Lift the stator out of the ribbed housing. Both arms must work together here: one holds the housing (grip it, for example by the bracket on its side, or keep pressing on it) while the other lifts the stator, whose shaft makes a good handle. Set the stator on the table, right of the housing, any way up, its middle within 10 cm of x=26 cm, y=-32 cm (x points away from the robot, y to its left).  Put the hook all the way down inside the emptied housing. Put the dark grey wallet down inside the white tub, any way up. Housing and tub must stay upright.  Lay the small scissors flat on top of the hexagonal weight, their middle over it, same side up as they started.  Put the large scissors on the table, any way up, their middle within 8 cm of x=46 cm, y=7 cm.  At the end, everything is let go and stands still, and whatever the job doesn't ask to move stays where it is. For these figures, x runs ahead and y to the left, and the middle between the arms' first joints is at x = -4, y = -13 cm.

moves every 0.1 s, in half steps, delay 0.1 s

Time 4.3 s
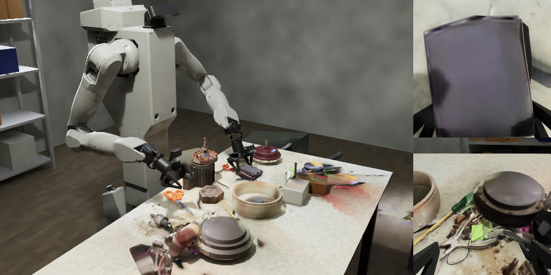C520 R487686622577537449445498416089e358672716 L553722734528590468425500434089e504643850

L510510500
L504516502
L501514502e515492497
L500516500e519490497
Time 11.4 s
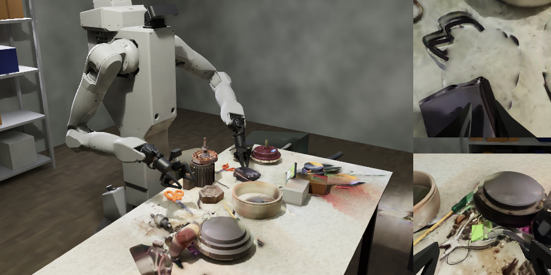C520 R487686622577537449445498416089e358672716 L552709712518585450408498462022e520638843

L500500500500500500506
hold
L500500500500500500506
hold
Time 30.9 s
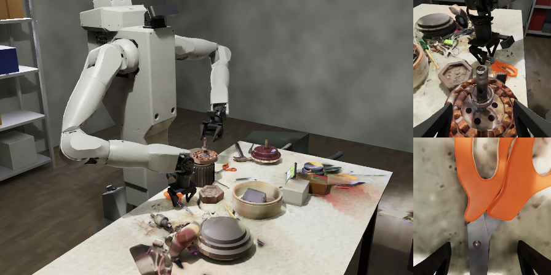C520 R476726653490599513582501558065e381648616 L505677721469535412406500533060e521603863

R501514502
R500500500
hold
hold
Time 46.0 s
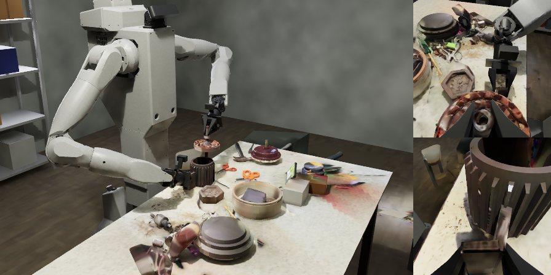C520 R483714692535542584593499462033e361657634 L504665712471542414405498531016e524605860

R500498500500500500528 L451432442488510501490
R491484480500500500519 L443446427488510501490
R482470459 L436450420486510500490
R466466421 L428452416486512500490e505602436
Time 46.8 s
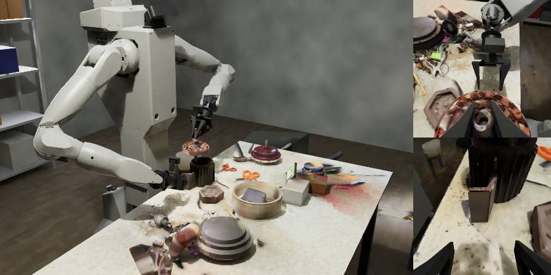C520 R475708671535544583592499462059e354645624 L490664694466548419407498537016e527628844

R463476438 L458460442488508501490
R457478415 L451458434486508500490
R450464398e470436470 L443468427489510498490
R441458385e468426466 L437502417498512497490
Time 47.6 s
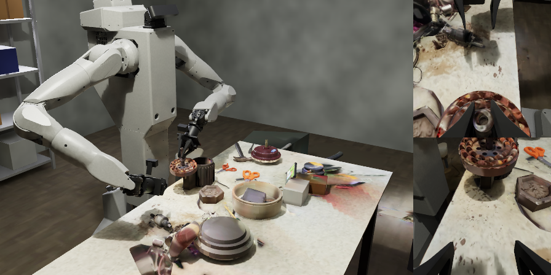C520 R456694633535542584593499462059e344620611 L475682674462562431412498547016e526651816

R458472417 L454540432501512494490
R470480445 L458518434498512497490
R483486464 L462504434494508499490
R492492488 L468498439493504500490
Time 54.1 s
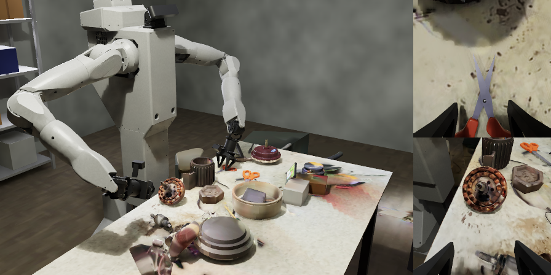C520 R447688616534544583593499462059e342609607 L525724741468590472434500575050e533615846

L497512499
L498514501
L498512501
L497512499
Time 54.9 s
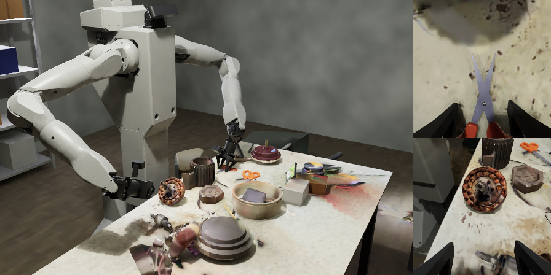C520 R447688616534544583593499462059e342609607 L525726741467590471434500575050e533616846

hold
L500502500500500500460
L500502500500500500460
L497502502501500502465
L497502502501500502478
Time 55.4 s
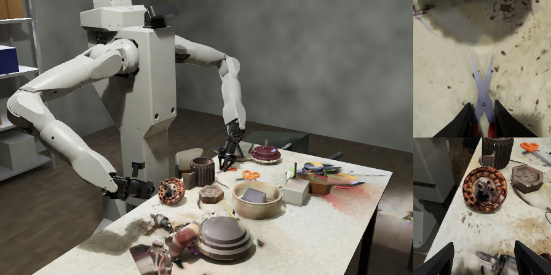C520 R447688616534544583593499462059e342609607 L525726740468590470434501575024e533616846

L499502503501500502478
L499502503500500500478
L498502501
L498500501
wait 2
L500480500
L502460499
L518446469
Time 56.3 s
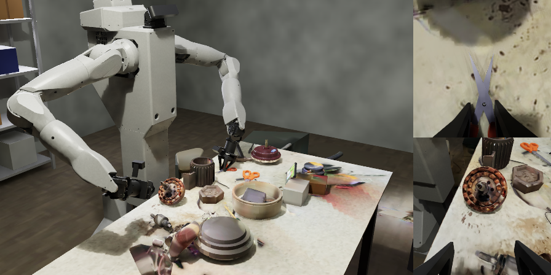C520 R447688616534544583593499462059e342609607 L524725741467590472434500575024e534616845

L539440440
L552440392497498495490
L545444363495498496490
L524452351494498499490
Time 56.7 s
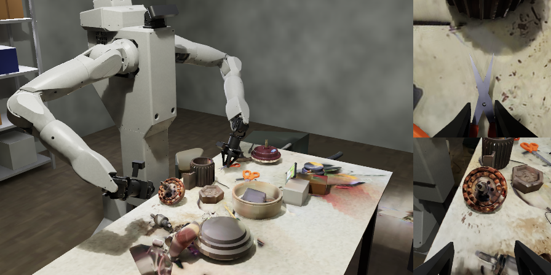C520 R447688616534544583593499462059e342609607 L530717730468591473433498574024e537617840

L511458352e527556404
L497466357494498499490e520560402
L482474360
L459484371498500501490
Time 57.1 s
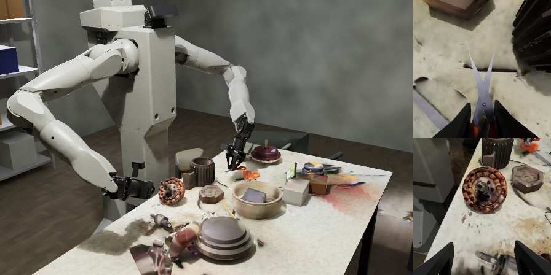C520 R447688616534544583593499462059e342609607 L532709703469590471431500572024e543627822

L455480369
L443480370494498499490
L434484373e488554397
L425498394e479554408
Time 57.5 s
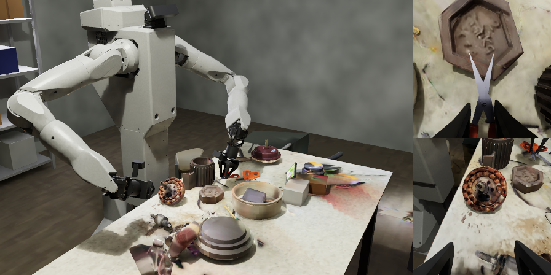C520 R447688616534544583593499462059e342609607 L522709680469591471429499571024e543636802

L421512411498500501490
L437526443
L461534464
L490530482
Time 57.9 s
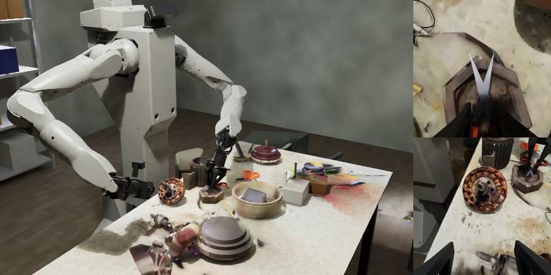C520 R447688616534544583593499462059e342609607 L508712665468590470429498571024e539645788

L508526494
L509508496
L508498494
L508494494
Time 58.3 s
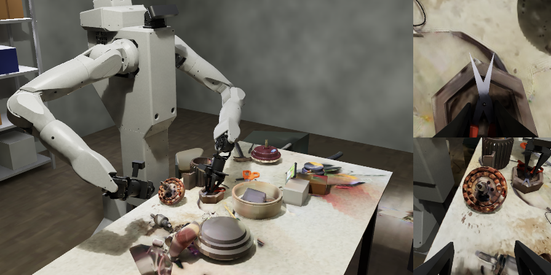C520 R447688616534544583593499462059e342609607 L507717665469590471429498571024e537647787

L508494494
L508494494
L508494494
L507496496
L505496497
L503496498
hold
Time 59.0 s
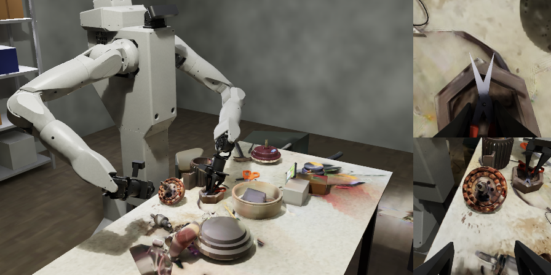C520 R447688616534544583593499462059e342609607 L508717665469590470429499570024e537647787

hold
L500500500500500500524
L500500500500500500524
L500500500500500500520
hold
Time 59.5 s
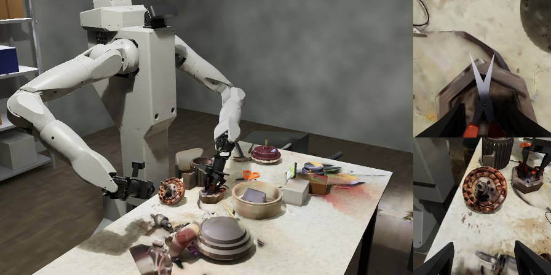C520 R447688616534544583593499462059e342609607 L508717664469590470429499570044e537647787

hold
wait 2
L498476501
L500452500498498501500
L527444518497488502500
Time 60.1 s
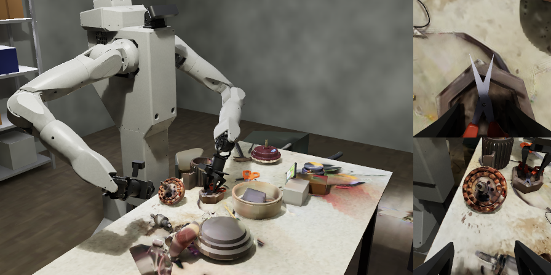C520 R447688616534544583593499462059e342609607 L507715664469590470429499570045e538647788

L560450539495478503500
L595474566495466503500
L610496585495458506500
L605510584494454509500
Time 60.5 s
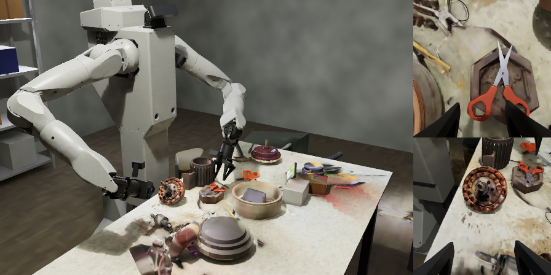C520 R447688616534544583593499462059e342609607 L522702669473587458418502557045e538644799

L598516576494454509500
L591518564493456507500
L591516552490456507500
L601520545489452505500
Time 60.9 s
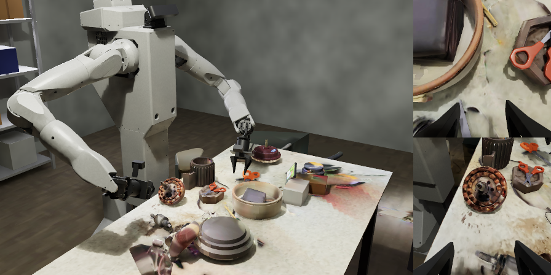C520 R447688616534544583593499462059e342609607 L544702681486582445404501526045e533644817

L606528546489450505500
L616536542489448505496
L620540537488448503500
L618546524488454501500
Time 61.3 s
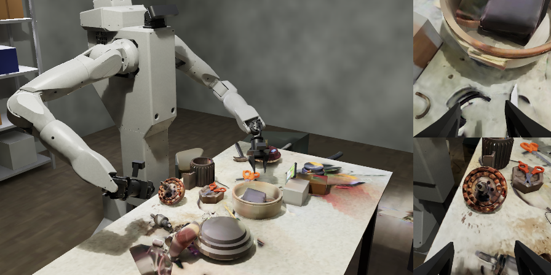C520 R447688616534544583593499462059e342609607 L570705688508576435401501489043e526647822

L604550507488460501500
L568558497492472503500
L539560490494482502500
L514550493498492501500
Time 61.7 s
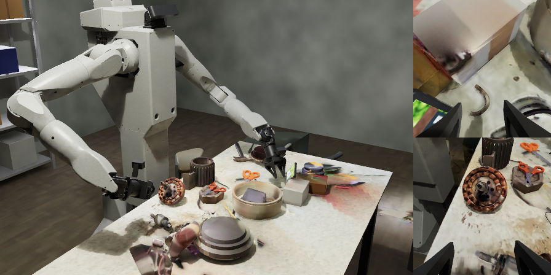C520 R447688616534544583593499462059e342609607 L591713691526571434407501464042e522654818

L499540496
L494520499
L496506498
L497504499
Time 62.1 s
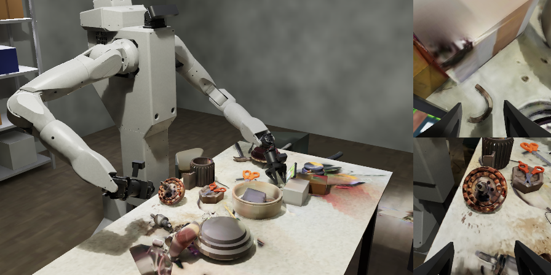C520 R447688616534544583593499462059e342609607 L592719690527571435408500462042e520656815

L497504499
L497504499
hold
L502512496
L505524494
L504524495
L501520494
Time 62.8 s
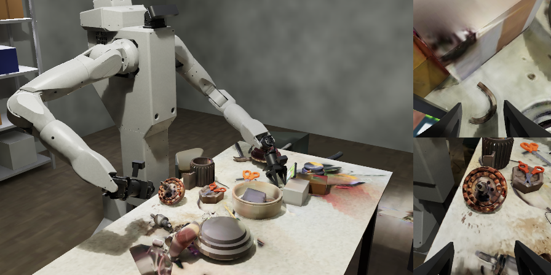C520 R447688616534544583593499462059e342609607 L592723690528571435408500461042e520657814

L501506494
L503498498
L503496498
L502496499
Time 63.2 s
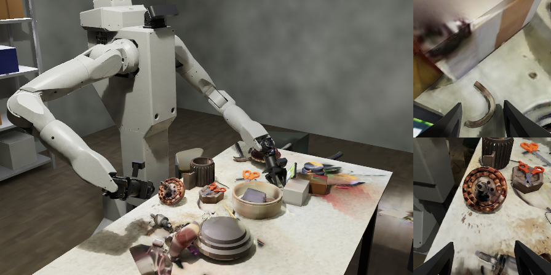C520 R447688616534544583593499462059e342609607 L592725689527571435408500461042e519658813

L502496499
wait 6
L503504501
L503506498
L503506498
L501506497
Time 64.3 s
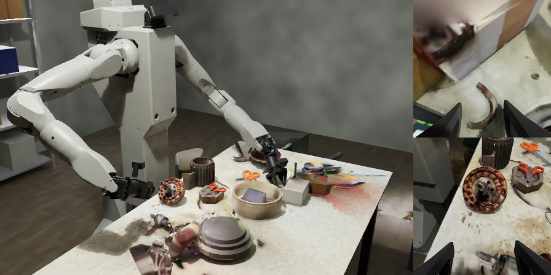C520 R447688616534544583593499462059e342609607 L593725689528571435408500461042e520657812

L499508496
L498508497
L499510498
L497512499
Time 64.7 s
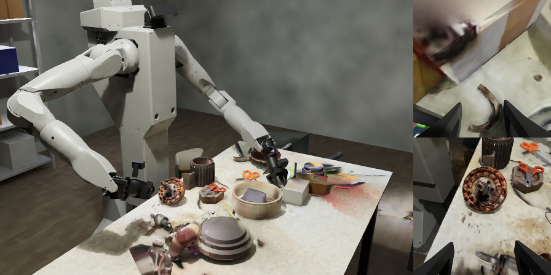C520 R447688616534544583593499462059e342609607 L593726689528571435408500461042e520658812

L497514499
L500500500
hold
hold
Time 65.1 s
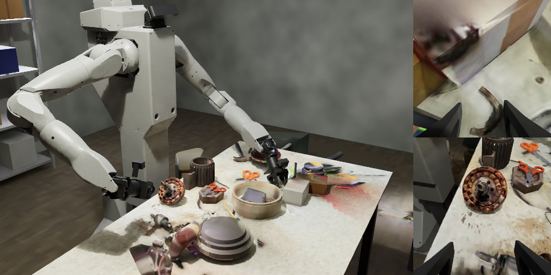C520 R447688616534544583593499462059e342609607 L594726689528570434408500461042e520658811

hold
L498502501500500500460
L498502501500500500460
L500502500500500500474
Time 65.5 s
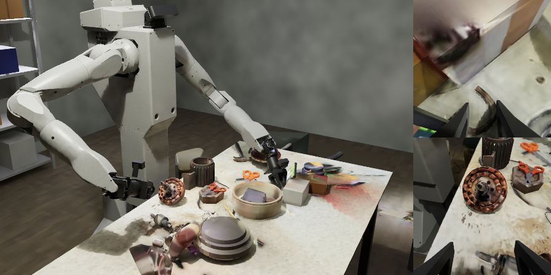C520 R447688616534544583593499462059e342609607 L594725689528570434408501461027e520658811

L500502500500500500475
L499500498500500500475
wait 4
L500478500
L497454499500502500490
L471436503504518502490
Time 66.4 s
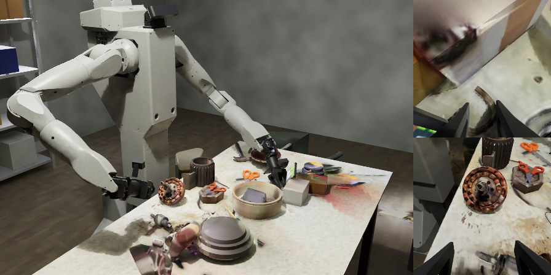C520 R447688616534544583593499462059e342609607 L592724688527571435408500462027e521657812

L458428516510530500490
L440428529519542499490
L424428530521550498490
L420432525522554497490
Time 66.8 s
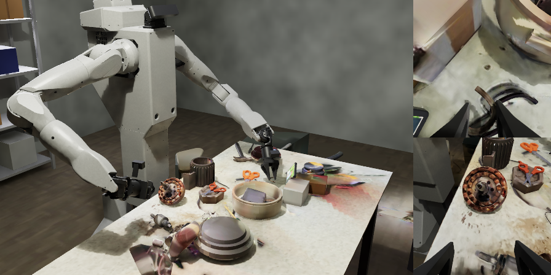C520 R447688616534544583593499462059e342609607 L581714690511576436402499481027e525650819

L426438523521554495490
L436444519519554492490
L438446515518554490490
L440450514518554488490
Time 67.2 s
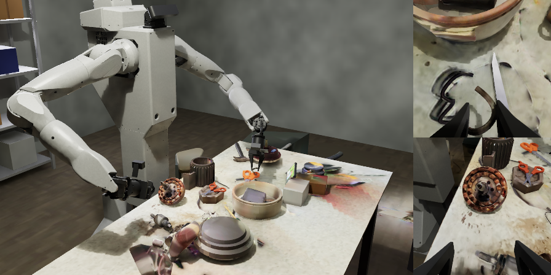C520 R447688616534544583593499462059e342609607 L559705696485587452404498527027e536636823

L435450510517554486490
L431450508516556484490
L425452510515558483490
L422454509513560479490
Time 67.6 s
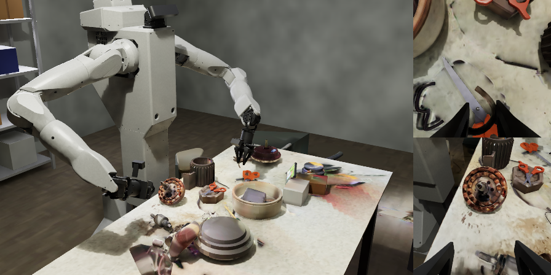C520 R447688616534544583593499462059e342609607 L544699699477593471419498559027e542629821

L416456508513560479490
L409458508510562479490e521488467
L401458504507562478490e517496462
L387470509504560478490
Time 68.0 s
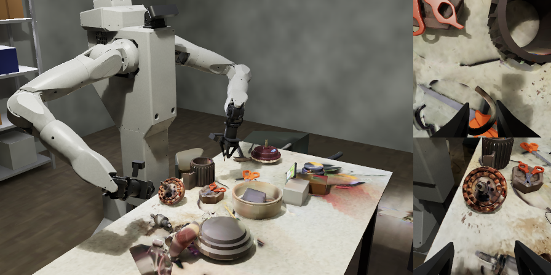C520 R447688616534544583593499462059e342609607 L525691705485599493456500590027e548623814

L379478514505560479490
L396484507500548483490
L415492502495538486490
L451508499497522492490
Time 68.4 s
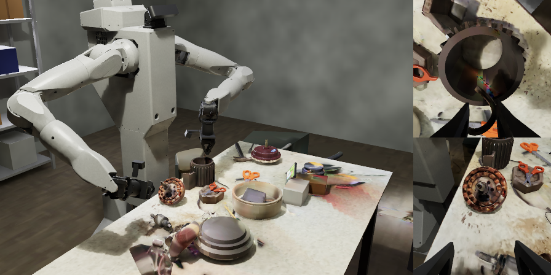C520 R447688616534544583593499462059e342609607 L503689708497600500492499600027e550624806

L478518500501508497490
L498512497e488520503
L503506498e490516507
L497506502
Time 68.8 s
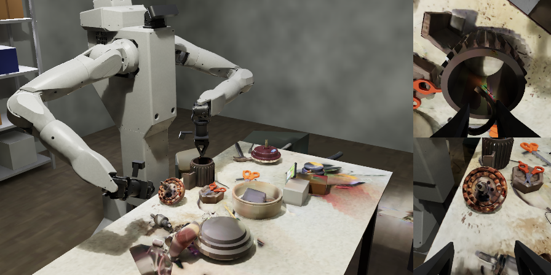C520 R447688616534544583593499462059e342609607 L499690708501600499498501600027e550626803

L498504504
hold
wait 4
L506530498
L511560498498502501490
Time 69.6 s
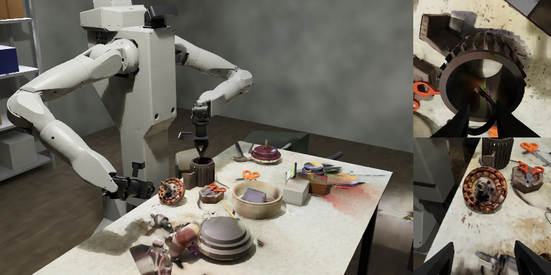C520 R447688616534544583593499462059e342609607 L499692708500600499499501600026e549628804

L506580501
L496584508e465552512
L493568504e462552511
L489558502
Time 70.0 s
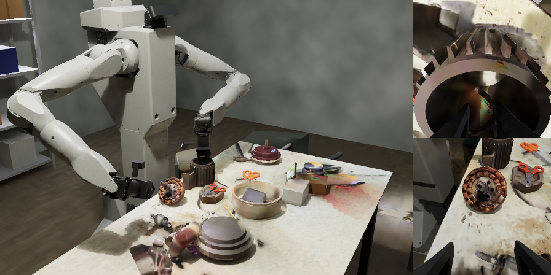C520 R447688616534544583593499462059e342609607 L501704708501600499499501600026e546632805

L489540505
L494520502
L500500500
L500500500
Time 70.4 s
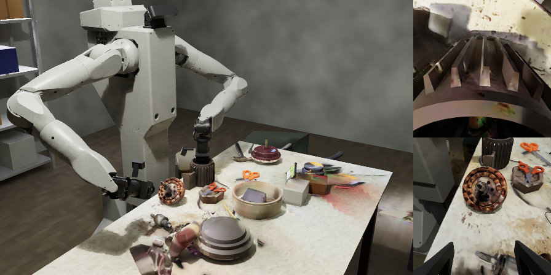C520 R447688616534544583593499462059e342609607 L500712709499600500499500600026e542637807

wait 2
L496500498
L492498496502500499490
L495498496
L494498495e492512498
Le492510503
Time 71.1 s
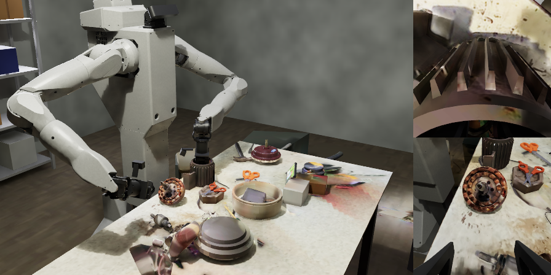C520 R447688616534544583593499462059e342609607 L499711708500600500499500600026e542637806

L496502501
L497502502
hold
hold
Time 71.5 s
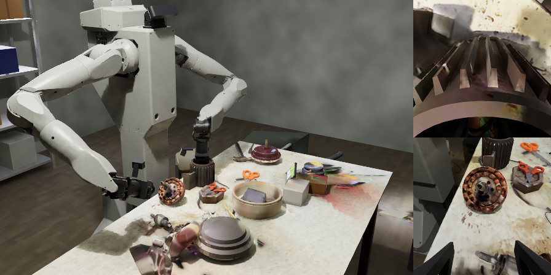C520 R447688616534544583593499462059e342609607 L499711708500600500499500600026e541638806

hold
L499500498500500500514
L500500500500500500506
hold
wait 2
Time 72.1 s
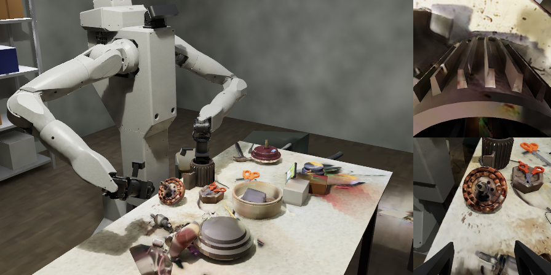C520 R447688616534544583593499462059e342609607 L499711708500600501499499600032e541638806

hold
L499474498
L499448498
L503416501499498503500
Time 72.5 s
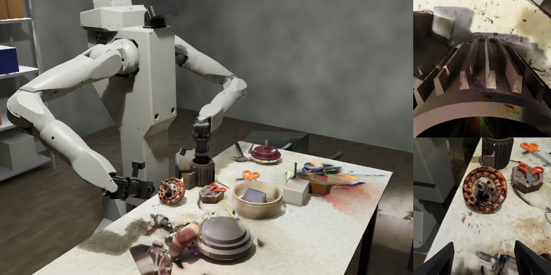C520 R447688616534544583593499462059e342609607 L498709708500600500500500600031e542638806

L511396502499494506500
L527412525500486510512
L536436546500480517512
L544466569501476523519
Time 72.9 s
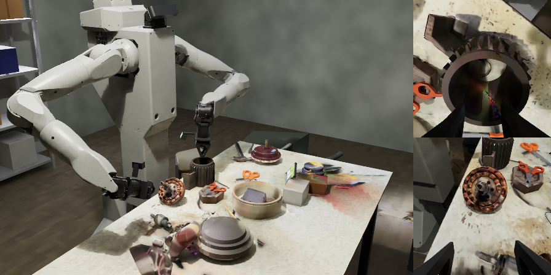C520 R447688616534544583593499462059e342609607 L500690708493600497494502600039e544631810

L547484577501476523513
L545494581501476523519
L544494579500476524514
L547494580499476523510
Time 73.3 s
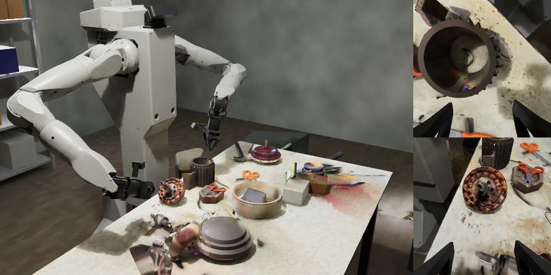C520 R447688616534544583593499462059e342609607 L507687719478597494480501598060e542624827

L548496581499478520500
L540498567500484514500
L532498551503490508500
L514496524502496503500
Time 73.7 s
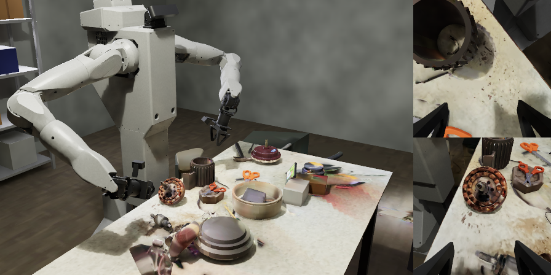C520 R447688616534544583593499462059e342609607 L515685732466593488467500594069e536612845

L503498508
hold
hold
hold
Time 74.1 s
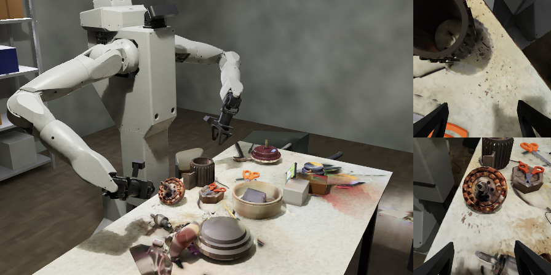C520 R447688616534544583593499462059e342609607 L517685734465593487465500594069e535610847

hold
hold
hold
hold
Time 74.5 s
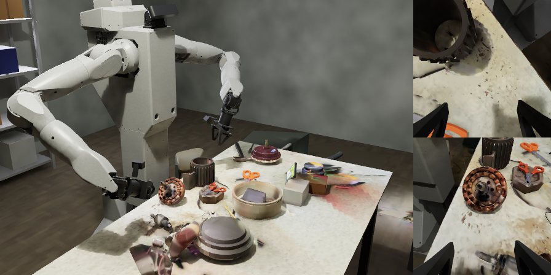C520 R447688616534544583593499462059e342609607 L517685734465593487465500594069e535610847

hold
hold
hold
hold
